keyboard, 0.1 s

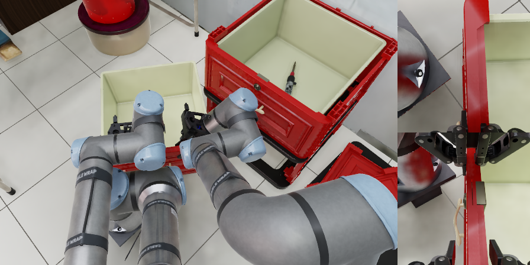R -62 926 474, -62 78 -10, -17 -1 98, 42. L -200 939 450, -24 97 -4, -16 0 99, 14. Camera 1119, 0 86 51, 100 0 0

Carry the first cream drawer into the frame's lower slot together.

R> f1 L> x14
